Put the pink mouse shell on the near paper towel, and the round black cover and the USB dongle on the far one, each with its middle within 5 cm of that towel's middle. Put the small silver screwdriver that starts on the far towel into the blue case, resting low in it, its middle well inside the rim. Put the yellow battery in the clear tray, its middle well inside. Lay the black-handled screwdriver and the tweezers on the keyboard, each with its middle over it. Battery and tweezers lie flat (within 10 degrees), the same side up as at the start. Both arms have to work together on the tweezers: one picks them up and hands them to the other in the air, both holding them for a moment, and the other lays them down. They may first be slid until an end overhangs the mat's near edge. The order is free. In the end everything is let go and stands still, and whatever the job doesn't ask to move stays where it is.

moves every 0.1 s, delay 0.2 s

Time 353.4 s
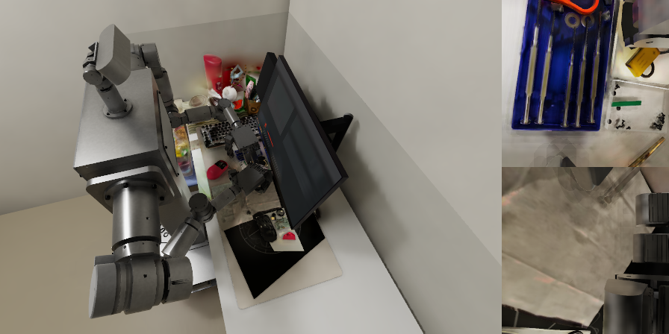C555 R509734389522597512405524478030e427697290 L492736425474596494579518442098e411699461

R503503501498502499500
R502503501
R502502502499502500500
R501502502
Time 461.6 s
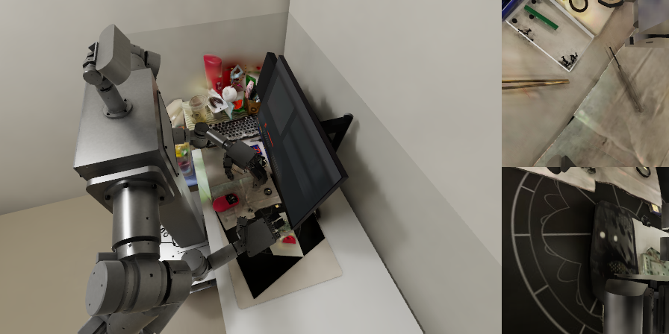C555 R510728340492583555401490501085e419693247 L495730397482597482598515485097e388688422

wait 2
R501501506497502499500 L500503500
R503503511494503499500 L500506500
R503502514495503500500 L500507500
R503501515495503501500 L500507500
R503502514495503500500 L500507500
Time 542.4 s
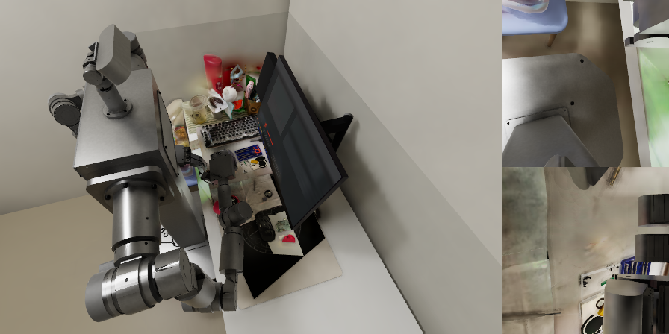C555 R472727404507596528465529411035e481696275 L428736405500597474583515554099e347641407

R498502505499499499500
R497502505
R498502505499498498500
R498502504
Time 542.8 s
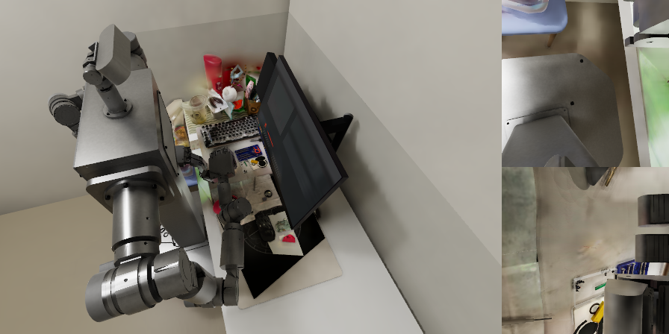C555 R471728406507596528468528410035e482695277 L428736405500597474583515553098e347641407

R500501504
R499501503
R498501503499499499500
R498502503
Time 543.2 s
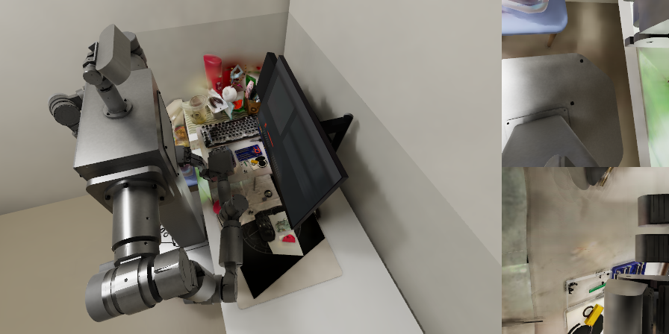C555 R470728408508596527470528409035e481696279 L428736405500597474583515553099e347641407

R499501503
R499501502
R499501502499499500500
R499501502
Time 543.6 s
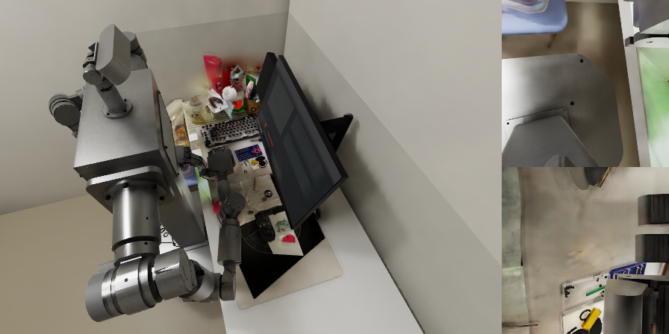C555 R469729409508596526471528408035e480696281 L428736405500597474583515553099e347641407

hold
R499500502500499499500
R499501502
R499501502
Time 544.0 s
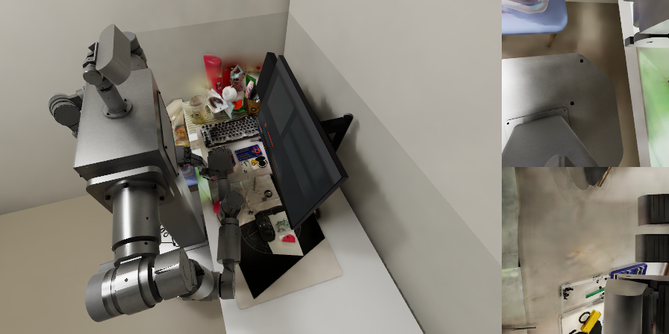C555 R469730410508596526471527408035e479696282 L428736405500597474583515553099e347641407

R499501502
R499501502499499499500
R499501502
hold
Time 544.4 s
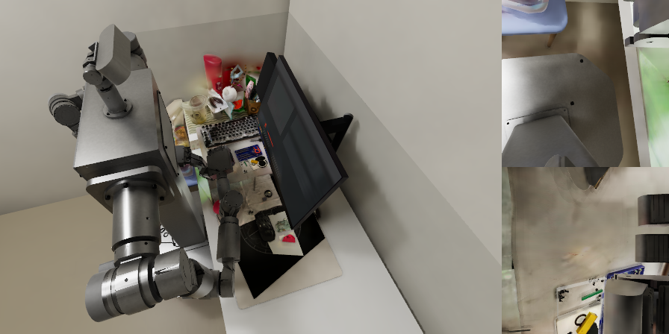C555 R468730411508596525472526408035e479696283 L428736405500597474583515553099e347641407

hold
hold
hold
hold
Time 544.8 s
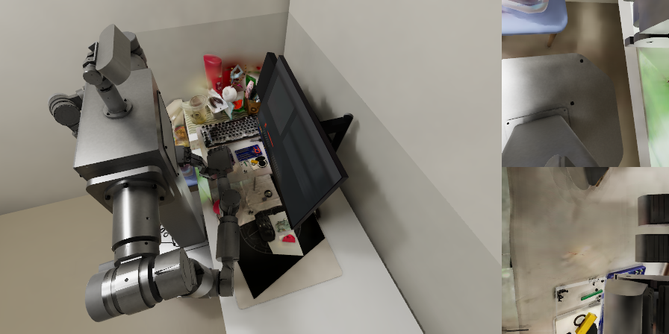C555 R469731411508597525473526407035e478696283 L428736405500597474583515553099e347641407

hold
hold
R498504500500499500491
R496508501500498500491
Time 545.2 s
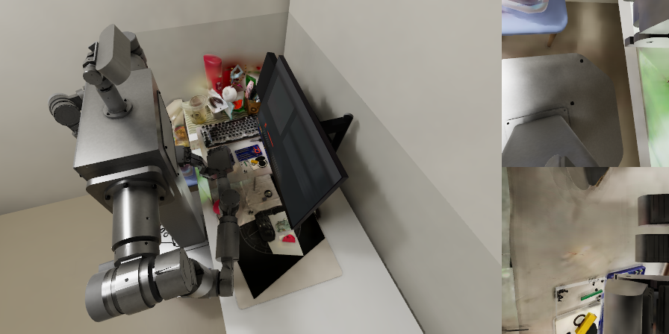C555 R468731411509597525473526407035e478696283 L428736405500597474583515553099e347641407

R495508501
R496507501
R496507501500499500500e483505503
R496506501500498500500e483504504
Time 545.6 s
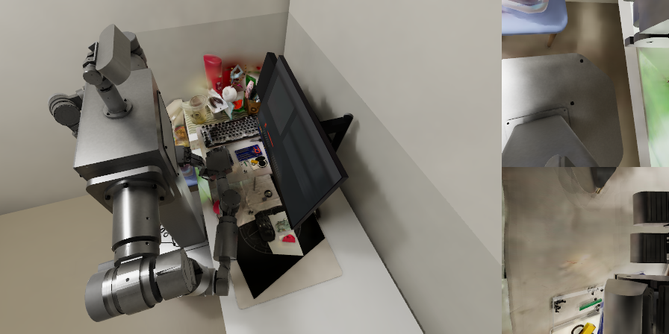C555 R467733412508597525475526407025e474697284 L428736405500597474583515554099e347641407

R498506500
R500505500
R499505500
R499505500
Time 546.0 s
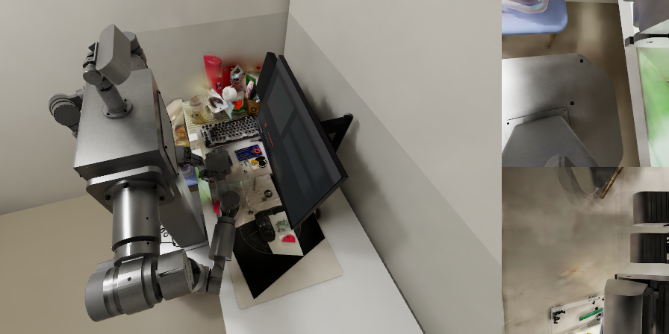C555 R466736412507597525477526406025e469699286 L428736405500597474583515554099e347641407

R500504500e486503503
R500504500e485503503
R499504500
R500501500
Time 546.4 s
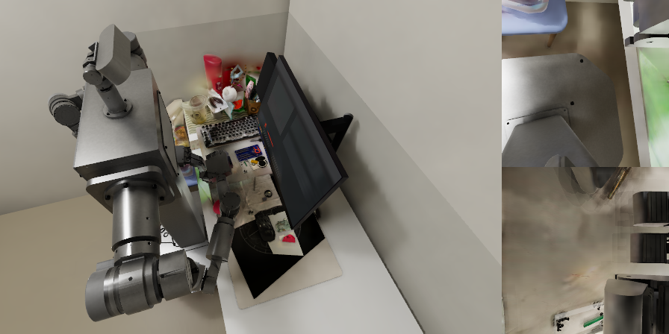C555 R466738412507597525477526406025e466699286 L428736405500597474583515554099e347641407

R500502500500500501491
R500502500500500500491
R499502500e489501503
R499503500e488501504
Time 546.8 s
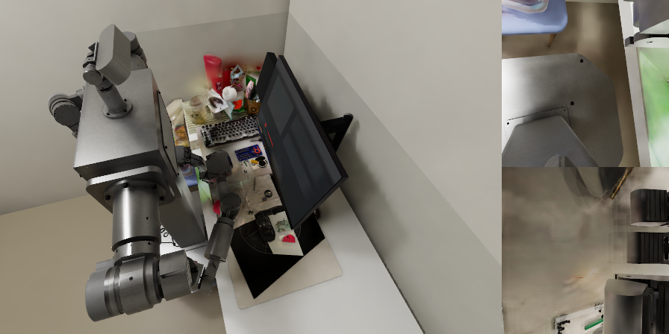C555 R466739412507597525476526406016e464700287 L428736405500597474583515554099e347641407

R499503500
hold
R500502500500500501493
R500502500500500501493
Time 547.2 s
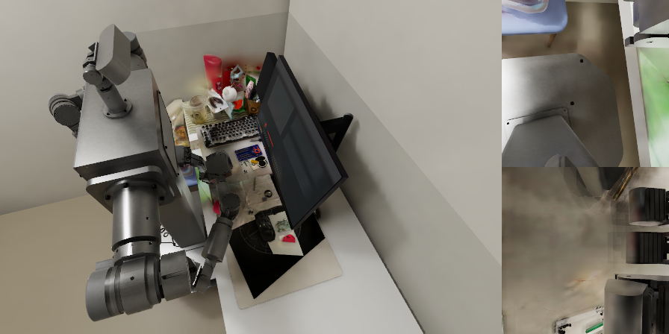C555 R466740412508597525477526406015e461700288 L428736405500597474583515554099e347641407

R500502500
R500503500e493500503
R500503500e492500503
R500502500500500500493
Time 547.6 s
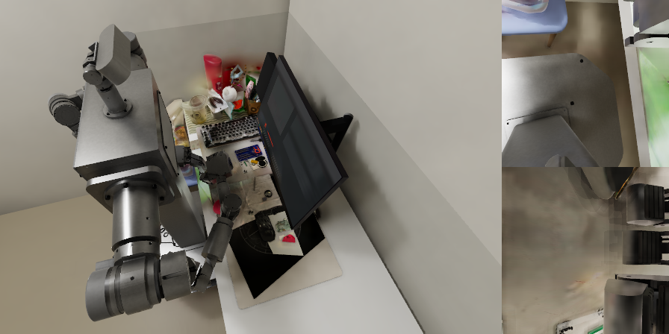C555 R466741412507597525476526406007e460700289 L428736405500597474583515554099e347641407

R499501500500500500493
hold
hold
hold
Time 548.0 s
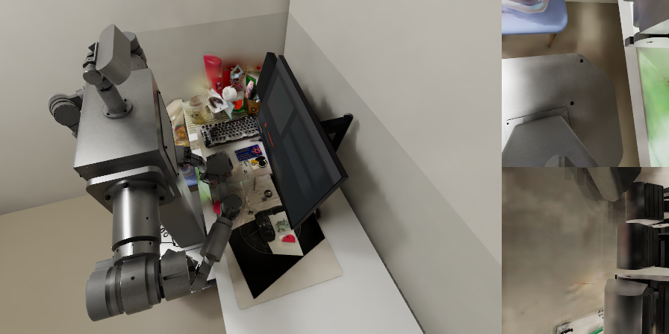C555 R466741412507596525476526407000e458700290 L428736405500597474583515554099e347641407

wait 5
L498495500
L497489501
L498490501
R502497500 L497491503500501500500
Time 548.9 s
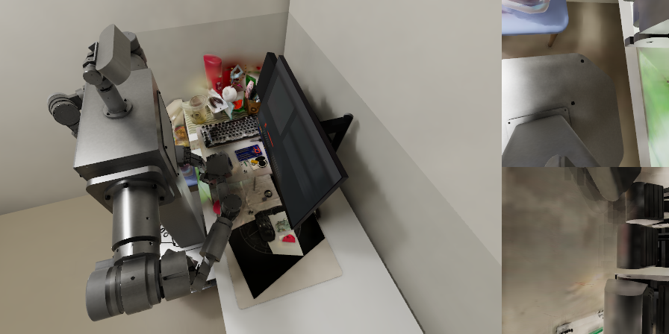C555 R466741412507596525476526406000e458700290 L427735405499597474583515554099e347640407

R503495499 L496491507500502500500
R503494499 L495490508500503500500
R504494499500501499500 L495490508
R503495499e496501497 L496492507500502500500e498492500
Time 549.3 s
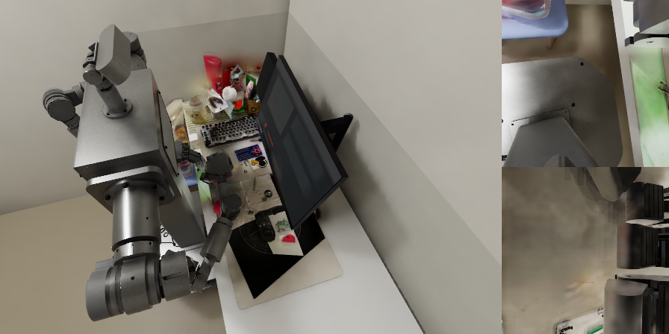C555 R466740412506597525476526406000e459700289 L426731407499596474584515552099e345636409

R504494498500502500500e494502496 L496492507500503500500e498492501
R505492497500503500500 L495491509
R507490496500504499500 L495490509500502500500
R506491496500504499500 L495490509500503500500
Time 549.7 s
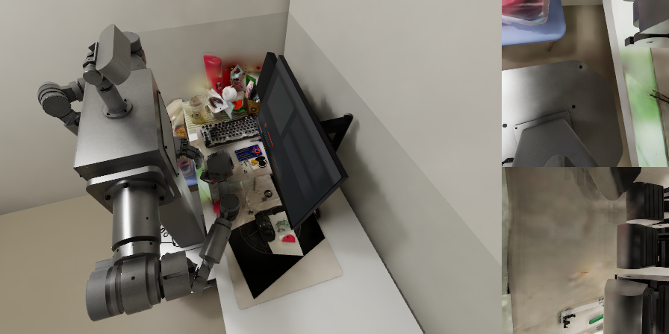C555 R468737411507597525474526407000e458700287 L425727410498596474586515549099e342633410

R506492497500503500500 L495491509501503500500
R505494497500502500500e490501499 L497495505
R504495498e485501501
R503496499500502500500
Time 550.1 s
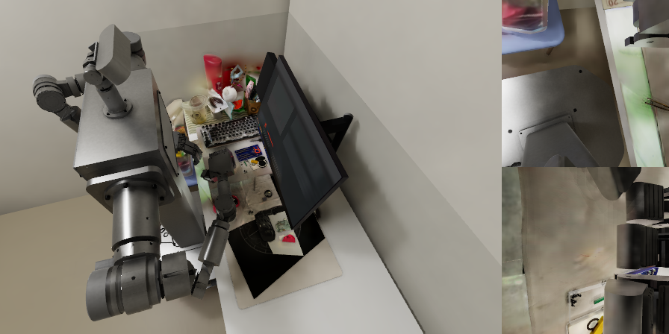C555 R470734410508597525470526408000e459701284 L423724414497597474587515546099e339630413

R503496499
R503497498
R502497499500501500500
R502497499e487500503
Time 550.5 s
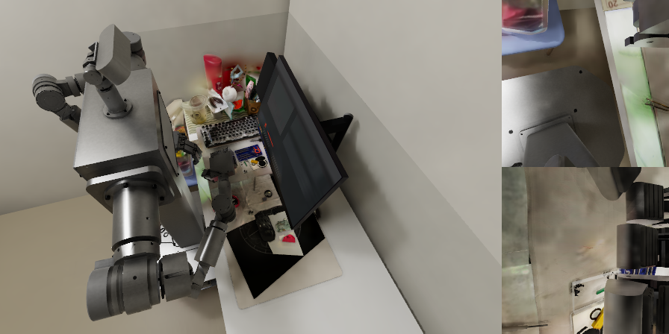C555 R471732409509597524468526409000e454701285 L423723414497597474588515546099e339630413

R502498499500501499500e485500504
R501497500
R501498500500501500500
R501498499
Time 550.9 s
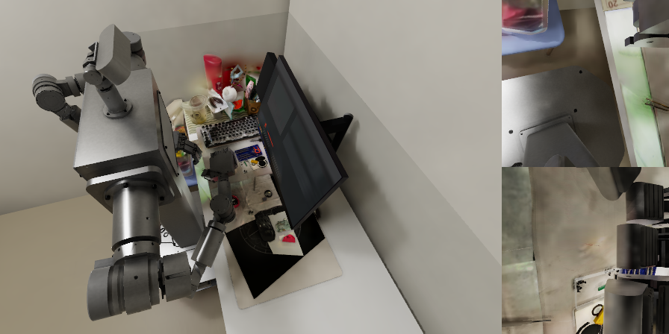C555 R472731408510597524467526409000e451702285 L423723414497597474588515546099e339630413

R501498499
R502498500500501500500e491499503
R502498500e489499503
R500498499
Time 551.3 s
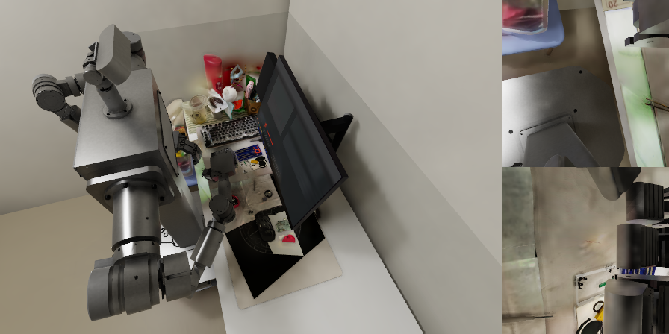C555 R473730408510597524466526410000e451702285 L423723414497597474588515546099e339630413

R501498499500501500500
R502498499
R501498500
R501498500
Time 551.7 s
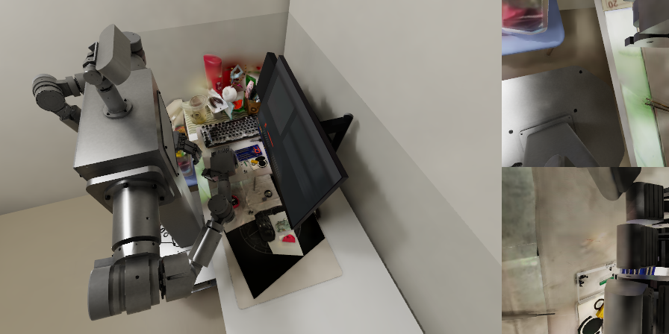C555 R473729408510597524465526410000e448701286 L423723414497597474588515546099e339630413

Re494499502
Re493499502
hold
hold
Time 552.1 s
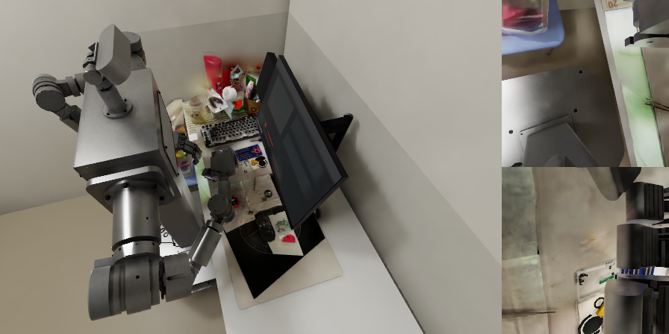C555 R473729407510597524464525410000e447701286 L423723414497597474588515546099e339630413

hold
R496501501501500500521 L503504496500499500500
R493502501501499500521 L505508492500498500500
R492503501500498500513 L505508491500497500500
R493502502500498500500 L505507492
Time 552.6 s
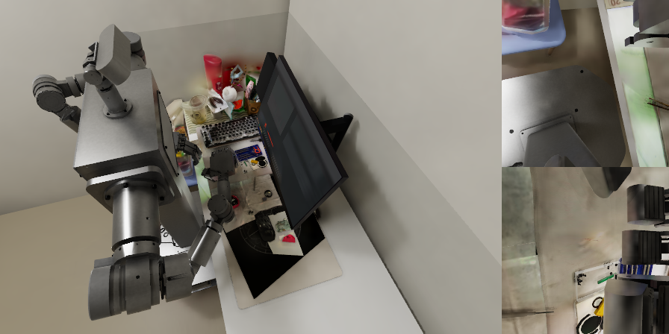C555 R472729408510596524465527410013e446701286 L423725413497597474587515547099e340630412

R493502501500498500500 L505506493499498500500
R495501501 L503505494
R496502501500499500522 L502504495500499500500
R495502501500498500522 L503505495500498500500
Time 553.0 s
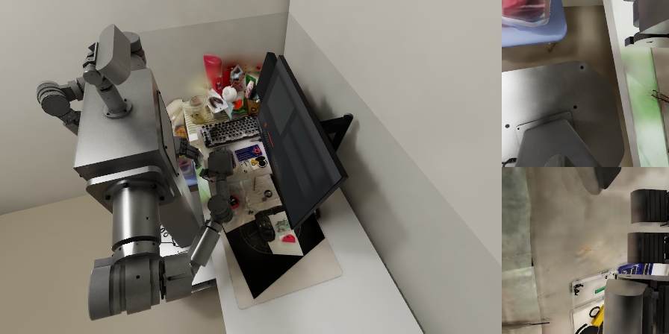C555 R470730408510596525466526410019e446701287 L424728410497596474586516549099e343633410

R495501501500498500510e496499505 L503505495
R496501501e494499505 L503504496
R496501501500499501500 L502504497501499500500
R496501501 L502504497
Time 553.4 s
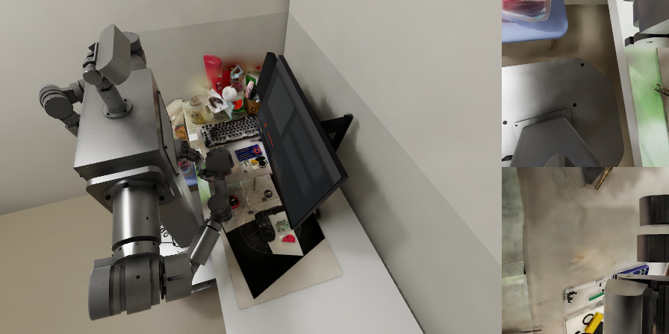C555 R468730409509596525469527409040e445701287 L425729408498596474585516551099e345634408

R496501501 L502503497
R497501500500499500500 L502502497500499500500
R498501500 L502502497
R498501501 L501502498
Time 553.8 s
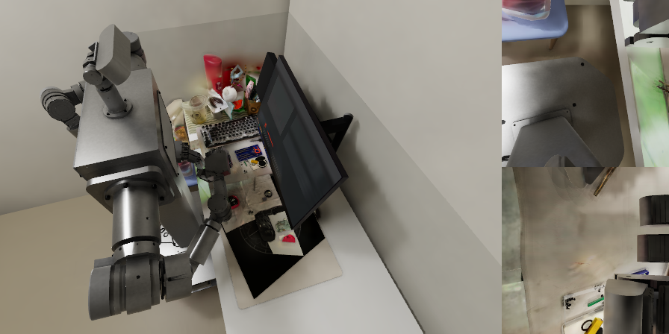C555 R466731409508596525470526408040e445701288 L426731406498597474584516552099e346635407

R498501501500499500500 L501502498500499500500
R498501500 L501502498
Re495499503
Re495499503 L500501500
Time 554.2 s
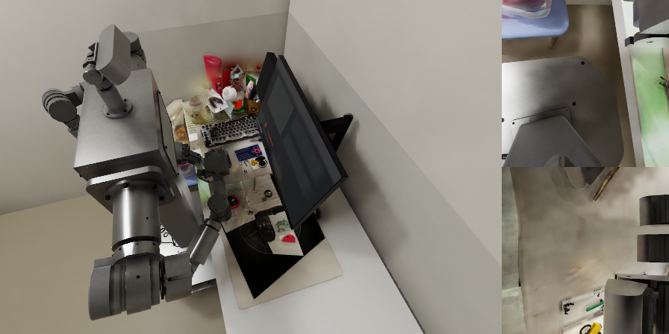C555 R465732409508597525471526408040e445701288 L427732405498597474583516553099e347636406

L500502500
L500503500
L500503500
L501502500
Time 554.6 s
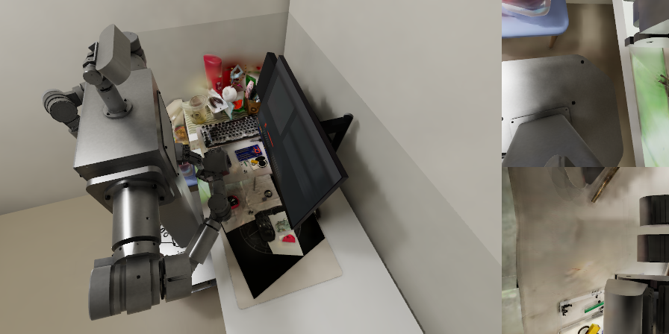C555 R465732409508597525471526408040e444701289 L427732405499597474583515553099e347637406

L500502500
L500502500e497504503
L500503500
L500503499
